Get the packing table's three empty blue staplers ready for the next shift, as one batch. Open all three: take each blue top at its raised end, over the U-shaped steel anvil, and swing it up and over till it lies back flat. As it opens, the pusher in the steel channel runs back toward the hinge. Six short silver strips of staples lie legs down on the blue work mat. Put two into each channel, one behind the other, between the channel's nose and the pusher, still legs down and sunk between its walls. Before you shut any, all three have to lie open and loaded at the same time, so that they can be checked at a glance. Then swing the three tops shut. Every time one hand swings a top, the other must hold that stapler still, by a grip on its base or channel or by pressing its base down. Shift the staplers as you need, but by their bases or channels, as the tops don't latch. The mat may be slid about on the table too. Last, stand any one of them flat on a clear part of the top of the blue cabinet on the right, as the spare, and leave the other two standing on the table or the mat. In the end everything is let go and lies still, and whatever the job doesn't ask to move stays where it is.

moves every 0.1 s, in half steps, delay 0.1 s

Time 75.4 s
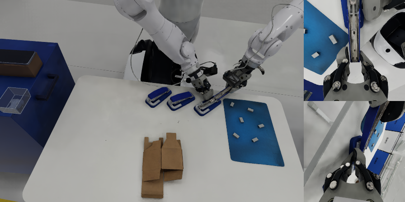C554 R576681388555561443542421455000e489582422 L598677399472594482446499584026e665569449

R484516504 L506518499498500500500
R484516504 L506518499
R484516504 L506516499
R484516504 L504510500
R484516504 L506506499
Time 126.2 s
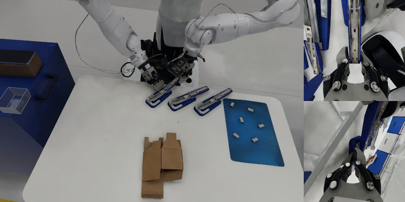C554 R519681400559561447545421459000e447571427 L540680414476594477433500574026e631601436

R491516509 L495514495
R491516509 L495510495
R489516509 L497504494
R489516509 L497500494
R489516509 L497498494
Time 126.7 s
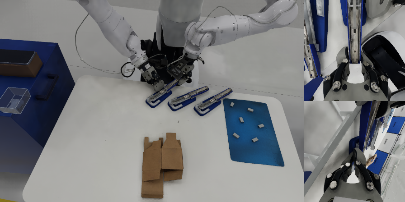C554 R519681400559561447545421459000e447571427 L540682414475594477433500574026e631602437

R489516509 L497498494
R489516509 L497498494
R489516509 L497498494
R489516509 L498498496
R489516509 L498498496
R489516509 L498498496
R489516509 L498498496
R489516509 L498498496
R489516509 L498498496
R489516509 L498498496
R489516509 L498498496498500502514
R489516509 L498498496498500502512
R489516509 L500498498500500500509
R489516509
R489516509
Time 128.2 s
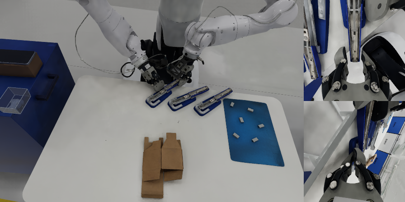C554 R519681400559561447545421459000e447571427 L539682414474594476433500574037e631602437

R489516509
R493506507 L504492502
R497496504 L506484503
R493490507 L509472505
R491486509 L509466507
R487482510 L520458502500498500500
